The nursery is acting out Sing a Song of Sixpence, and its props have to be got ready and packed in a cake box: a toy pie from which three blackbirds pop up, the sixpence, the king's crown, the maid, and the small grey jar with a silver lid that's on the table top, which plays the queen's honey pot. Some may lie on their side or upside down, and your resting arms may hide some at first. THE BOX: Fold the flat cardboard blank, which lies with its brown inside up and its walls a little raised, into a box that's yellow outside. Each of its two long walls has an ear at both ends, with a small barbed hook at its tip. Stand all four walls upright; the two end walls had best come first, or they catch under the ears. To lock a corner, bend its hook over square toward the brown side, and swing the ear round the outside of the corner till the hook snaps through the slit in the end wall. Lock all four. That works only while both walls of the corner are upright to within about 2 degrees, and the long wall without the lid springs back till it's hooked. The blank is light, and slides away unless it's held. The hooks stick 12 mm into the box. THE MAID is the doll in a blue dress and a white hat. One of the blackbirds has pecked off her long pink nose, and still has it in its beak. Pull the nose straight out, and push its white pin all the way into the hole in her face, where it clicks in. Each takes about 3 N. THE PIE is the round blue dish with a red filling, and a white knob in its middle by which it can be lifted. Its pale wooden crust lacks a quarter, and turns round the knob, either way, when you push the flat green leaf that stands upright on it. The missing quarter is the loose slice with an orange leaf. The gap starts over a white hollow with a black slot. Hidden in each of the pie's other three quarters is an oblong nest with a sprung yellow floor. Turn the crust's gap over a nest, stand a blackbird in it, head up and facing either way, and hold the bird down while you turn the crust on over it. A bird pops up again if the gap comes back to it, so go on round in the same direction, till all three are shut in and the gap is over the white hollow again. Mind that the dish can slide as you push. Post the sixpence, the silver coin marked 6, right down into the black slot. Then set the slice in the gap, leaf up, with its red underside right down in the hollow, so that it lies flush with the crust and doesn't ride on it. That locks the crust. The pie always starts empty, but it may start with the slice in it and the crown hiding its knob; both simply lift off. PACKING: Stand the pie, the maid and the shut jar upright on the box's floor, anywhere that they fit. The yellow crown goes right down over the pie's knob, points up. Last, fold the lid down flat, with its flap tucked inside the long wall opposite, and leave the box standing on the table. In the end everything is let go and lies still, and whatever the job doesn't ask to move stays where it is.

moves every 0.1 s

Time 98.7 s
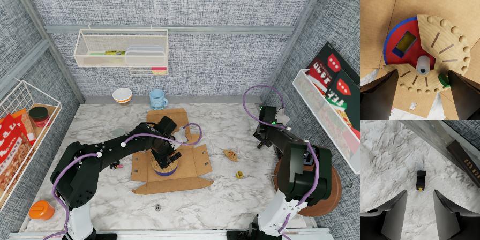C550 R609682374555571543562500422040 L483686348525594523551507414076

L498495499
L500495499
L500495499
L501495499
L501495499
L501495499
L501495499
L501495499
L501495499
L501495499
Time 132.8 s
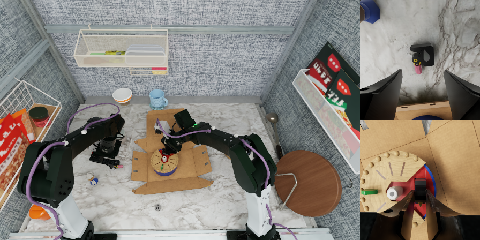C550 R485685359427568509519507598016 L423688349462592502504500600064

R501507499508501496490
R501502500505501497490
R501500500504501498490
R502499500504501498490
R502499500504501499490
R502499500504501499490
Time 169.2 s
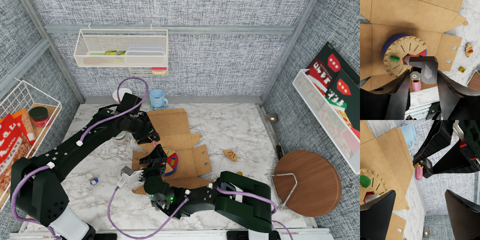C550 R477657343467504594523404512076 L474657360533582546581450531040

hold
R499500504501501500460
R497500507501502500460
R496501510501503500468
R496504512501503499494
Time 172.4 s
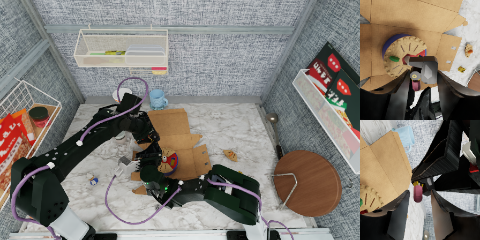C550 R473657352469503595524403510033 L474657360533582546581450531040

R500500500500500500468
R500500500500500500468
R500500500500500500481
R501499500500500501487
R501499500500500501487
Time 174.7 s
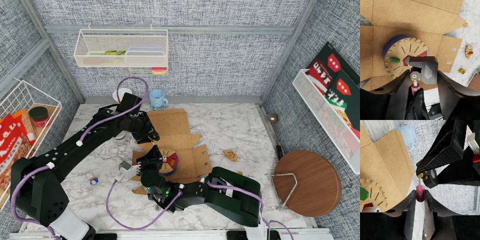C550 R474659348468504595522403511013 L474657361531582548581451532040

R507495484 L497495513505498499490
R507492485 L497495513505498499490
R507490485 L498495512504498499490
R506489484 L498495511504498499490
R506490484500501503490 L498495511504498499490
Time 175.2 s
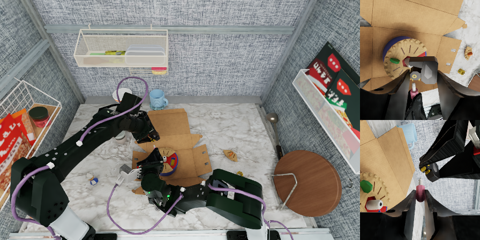C550 R475659345469504595521403511013 L474657361531582548581450531040

R507491484 L498495511504498499490
R506492486 L498496511504498499490
R506493489 L498495511504498499490
R505494491 L498496510504498500490
R505494492 L498497509503499500490
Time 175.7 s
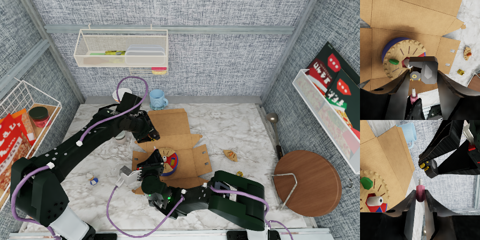C550 R476659344469504595522403511013 L474657362531581549581450531040

R504494492 L498497508503498500490
R504494492 L498497508503499500490
R504494492 L499497508503499500490
R504494492 L498497508503499499490
R504494492 L499497508503499499490
R503494493 L499497508503499500490
R502496495 L498497507
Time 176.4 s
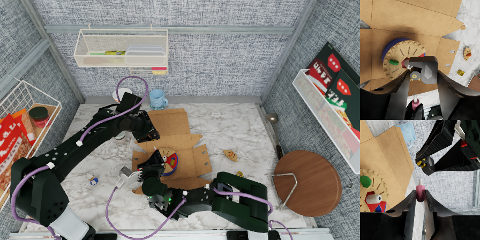C550 R476657342469503595524403511013 L474656362531581549581450531040

R502500498 L498497507
R501503500 L498497507
R501504500 L498497507
R500503500 L498497507
R500503500 L498497508
R500503500 L498497507
R500503500 L499497507
R499503500 L499498507
R499502500 L499498506
R499502501 L499498506
R499502501 L499498506
R499502501 L499498506
R499502500 L499498506
R499502500 L499498506
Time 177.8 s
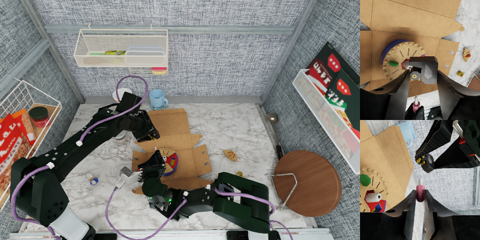C550 R477657342470503595524404511013 L474656363531580551581449531040

R499502501 L499498504
R499502500 L499500503
R499502500
R499502500
R499502500
R499502501
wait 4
R513501506499504502490 L491508497500505503490
R528499511498509505490 L483515493500509506490
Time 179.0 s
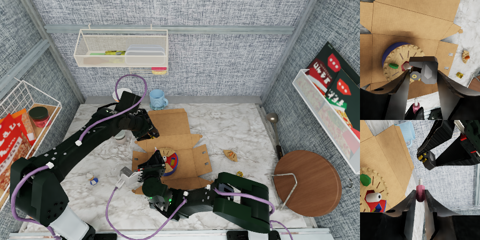C550 R478657341470503595524404511013 L472655364531580552581450529040

R541498516497513507490 L475521490499513509490
R550493519497516510490 L473527484498516510490
R553490521497518512490 L474526480498518510490
R553491520497518512490 L475525477498520510490
R552495519496518511490 L475522478499520510490
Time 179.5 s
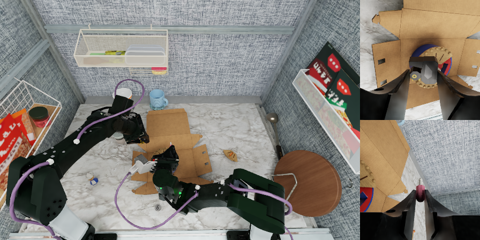C550 R494655348486505599536407510013 L461664362527584547591462517040

R552497518496518511490 L475521478500521509490
R552498518496518510490 L475522478499520509490
R552499518496517509490 L475523478499520509490
R552500519496517508490 L475523479499521509490
R550502518496516507490 L476523479499521509490
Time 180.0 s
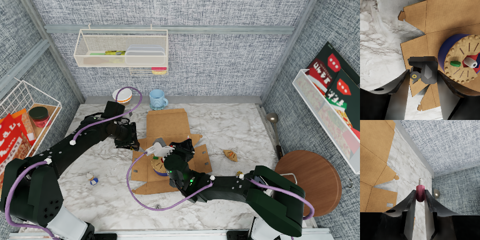C550 R512653355506508599549413505013 L449672358524588542597474498040

R549502520496515505490 L475522479499521509490
R548503520496515503490 L475522479499521509490
R545503521497514502490 L476521479499520509490
R542502524498512499490 L476522479499520509490
R539500527499511498490 L476523479499520509490
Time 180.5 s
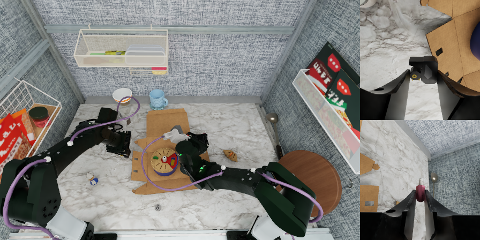C550 R529654363524512596551414498013 L438680353520591536597487478040

R535499528499509497490 L476522480499520508490
R531500533500508492490 L476523480499519508490
R525501538500506488490 L476523481499519508490
R522503541500504485490 L478522481499518508490
R520501540501503485490 L485521484499514506490
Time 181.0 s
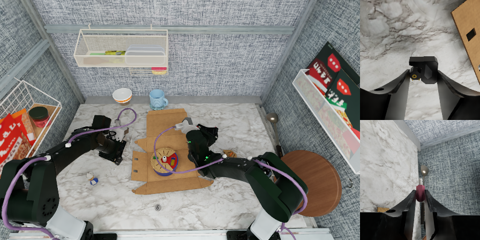C550 R543657374537512592541409495013 L428688349517593532591498459040

R517495536503502486490 L492519487499510504490
R513492533504501488490 L498517489499506502490
R509491528504500490490 L499515490498504501490
R508491524504500492490 L500515489497502500490
R507492521503500493490 L500515488496502500490
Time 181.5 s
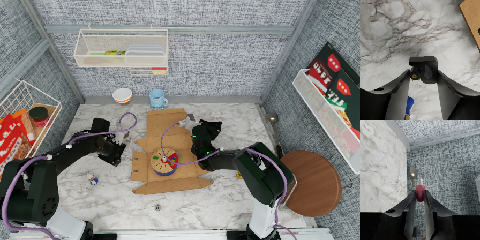C550 R548658383540506591528404494013 L426691350516592534588502453040

R505493517503500495490 L501515487495501499490
R503494513502500497490 L501517486495501499490
R501495510502500498490 L501519485494501499490
R500496509 L502522484494500499490
R500497508 L502523484494500499490
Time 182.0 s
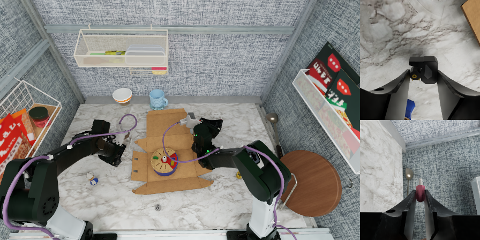C550 R549657385541504591525403493013 L426693350516592535588503452040

R500498508 L502523485494500499490
R500498508 L502519485494500499490
R501498508 L502516486494500499490
R501498508 L502514485494500499490
R501499507 L502514485493500499490
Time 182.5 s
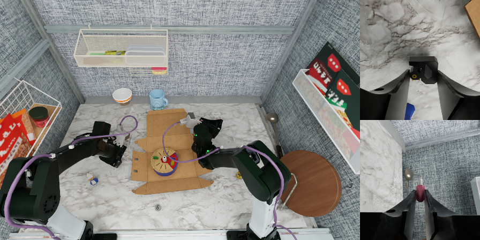C550 R549657385541504591525403493013 L426695350516592536588503452040

R501499507 L502514484493500499490
R501499507 L502514484493500499490
R501499507 L502513484493500499490
R501499507 L502512484493500499490
R501499507 L502513484493500499490
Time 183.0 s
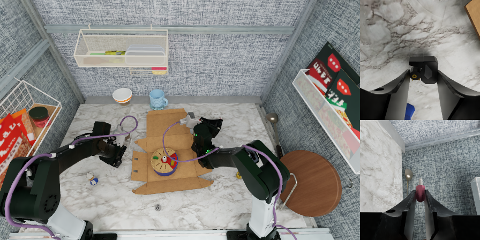C550 R549657385541503591524403493013 L426695350516592536588503452040

R500498505 L502513484493500499490
R500498503 L502513484493500499490
R500498503 L502512484493500499490
R500498503 L502512484494500499490
R500499503 L502512485494500499490
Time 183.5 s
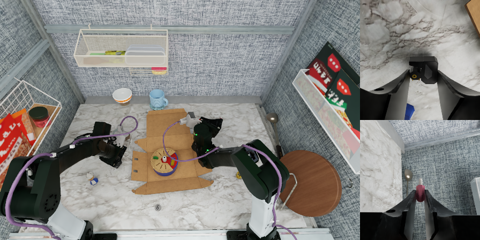C550 R549657386541503591524403492013 L426696349516592535588503452040

R500499503 L502510485494500499490
R500499503 L502509487495500499490
R500499503 L502508488495500499490
R500499503 L502508488495500499490
R500499502 L502508488495500499490
L502508488495500499490
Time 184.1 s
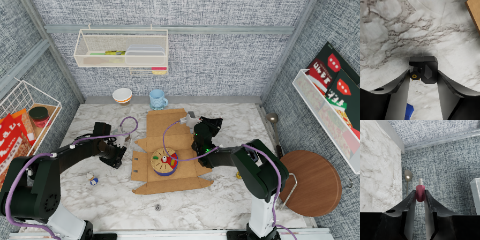C550 R549657386541503591524403492013 L426696349516593534588502452040

L502508488495500499490
L502508488495500499490
L501507490496500499490
L501504493497500499490
L501501496
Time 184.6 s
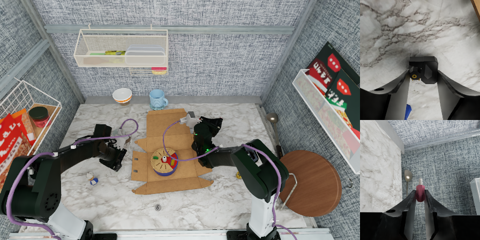C550 R549656386541503591524403492013 L426698347516594531588501452040

L502500497
L502500497
L502499497499500499516
L502498497499500499516
L501490497499500499516
L500481496
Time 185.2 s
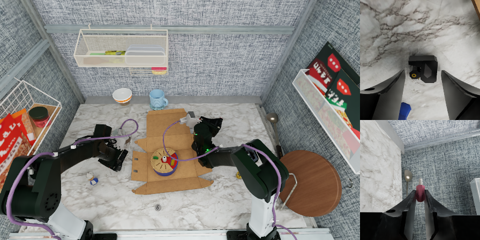C550 R549656386541503591524403492013 L426699346516594530588500452055

L500473496499499499500
L500465500
L501465506501493498500
L501471506499487497500
L500479504495481496500
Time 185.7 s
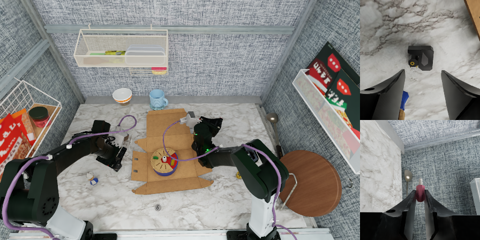C550 R549656386541503591524403492013 L426692345516595527590498457055

L499485502492477496500
L498489502490474497500
L498493501489473497500
L498494500489473498500
L497494500489472498500
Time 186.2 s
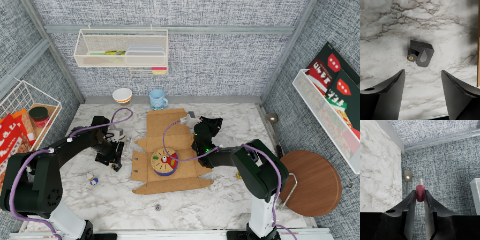C550 R549656386541503591524403492013 L426691345513597520598490484055

L497493501489472498500
L497493502489472498500
L498493501489472498500
L498493501489472498500
L498493500489472498500
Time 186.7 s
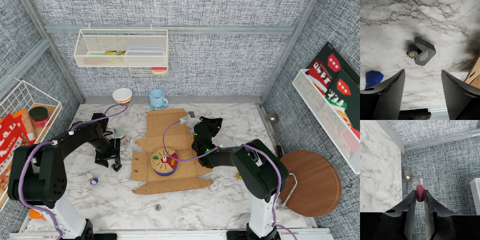C550 R549656386541503591524403492013 L425691345512599510598486517055

L498494500488471498500
L499494500488471498500
L500494500488472498500
L500493500488472498500
L501493500488472497500
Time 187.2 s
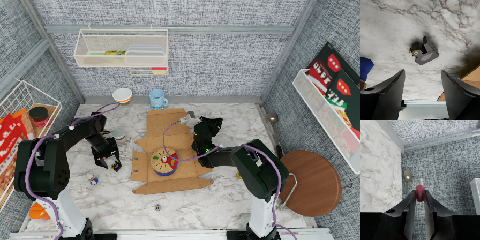C550 R549656386541503591524403492013 L425691345512599500587489548055

L501493500488472497500
L502493500488472496500
L503492500488472496500
L503492500487472496500
L503492500487472496500
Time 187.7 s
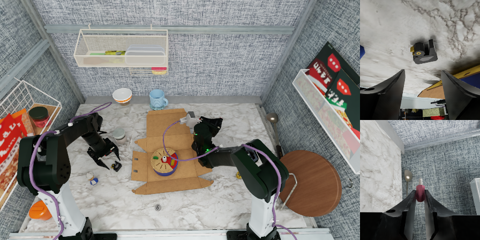C550 R549656386541503591524403492013 L424692346517598493567494574055

L503493500487472496500
L503492499490479497500
L503492499493486498500
L503491500496492499500
L502491500498496499500
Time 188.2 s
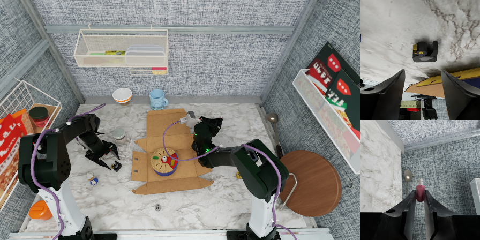C550 R549656386541503591524403492013 L424692346521597488551500586055

L502492501498497499500
L502492500
L502492500
L501492500
L501492500
L501492500
L501492500
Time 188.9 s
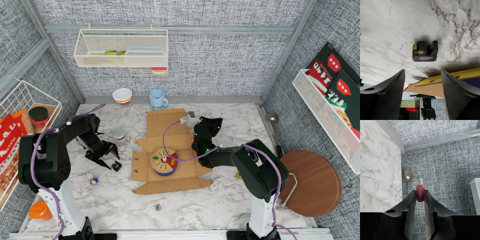C550 R549656386541503591524403492013 L424692346521597488550500587055

L501492500
L501494500
L501496499
L501499499
hold
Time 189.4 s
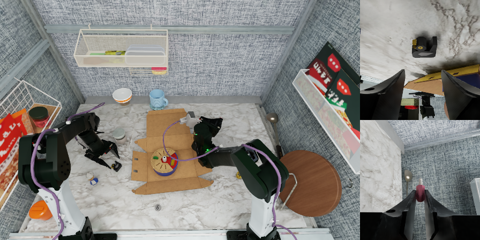C550 R549656386541503591524403492013 L425690346522597487549501587055

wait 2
L501508500
L501516499500499500500
L501516499
L501519498
L501520498500498500500
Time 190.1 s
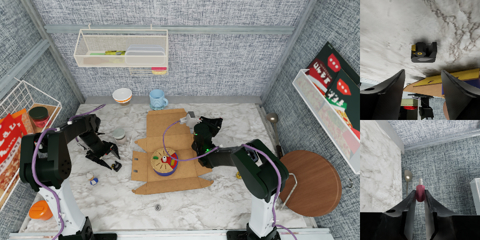C550 R549656386541503591524403492013 L425693346522597487548501588055

L501521498
L501518498
L501516498
L501515498
L501514497
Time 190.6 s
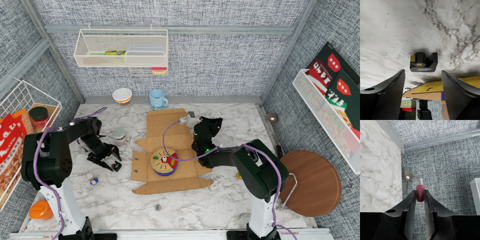C550 R549656386541503591524403492013 L425697346522597487547501588055

L501515497
L501515497
L501513497
L501510496
L501508496
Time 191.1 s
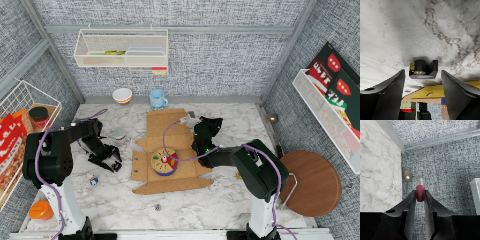C550 R549656386541503591524403492013 L425700346522597488547501589055

L501507496
L501506496
L501506496
L501506496
L501506496
L501506496
L501506496
L501506496
L501505496
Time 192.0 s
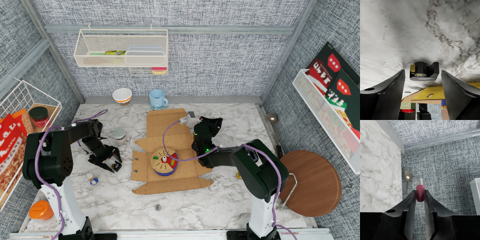C550 R549656386541503591524403492013 L425701346522597487546501589055

L500503498
hold
hold
L500501499500500500460
L500501499500500500460
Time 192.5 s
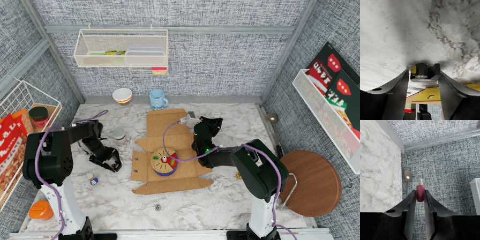C550 R549656386541503591524403492013 L425701346522597488546501589042

L500501499500500500460
L500500499500500500460
L500500499500500500460
L500500499500500500460
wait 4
L500492499
L500483499
L498477501502500503490
L497472502503501505490
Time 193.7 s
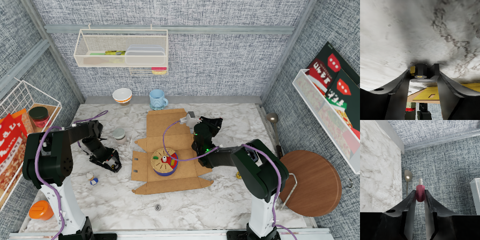C550 R549656386541503591524403492013 L425700345523596486546502589040

L494470508508501510490
L492470513512502514490
L489474517515503519490
L487480519517503522490
L484486520518503525490
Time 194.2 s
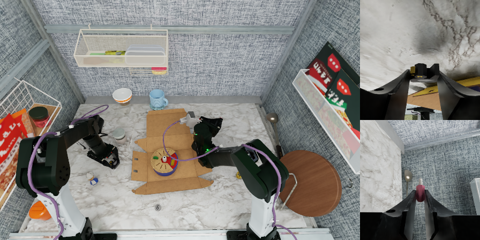C550 R549656386541503591524403492013 L424694347508600496549500587040

L482489521518502526490
L480489523520502527490
L479488526521502528490
L478486527522502529490
L478484530523502529490
